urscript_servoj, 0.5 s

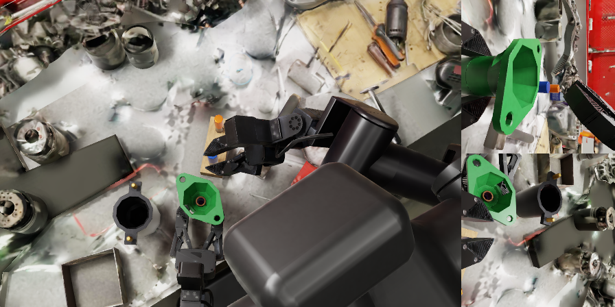R joints 5 -30 32 -140 15 61 47, 306 -6 169, 27 63 -73, 93 -37 2, 22. L joints 30 20 -25 -84 -1 -32 -1, 260 51 51, 81 -53 -26, -54 -84 0, 50. Camera 99 71 1203, 19 -11 -98, -49 -87 0
servoj([0.0946, -0.5193, 0.5532, -2.4386, 0.2562, 1.0660, 0.8136]) # right
rq_move(202) # right
servoj([0.5273, 0.3404, -0.4316, -1.4689, -0.0100, -0.5590, -0.0261]) # left
rq_move(132) # left

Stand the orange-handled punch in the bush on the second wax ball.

servoj([0.2420, -0.4755, 0.3049, -2.3273, 0.1592, 0.8525, 0.7580]) # right
rq_move(200) # right
rq_move(238) # left
